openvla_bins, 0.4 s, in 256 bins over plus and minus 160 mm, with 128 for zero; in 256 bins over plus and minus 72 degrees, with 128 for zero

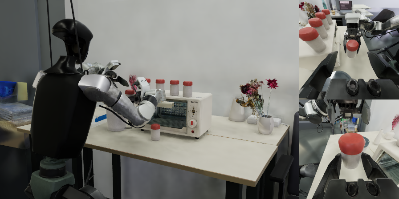R -87 4 1328, -74 10 66, 65 -12 75, 41. L -129 -63 1349, 72 51 -47, -60 13 -79, 69. Camera 412, 0 -98 -18

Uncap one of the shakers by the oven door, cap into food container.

128 128 128 128 128 128 94 134 131 123 128 128 128 212
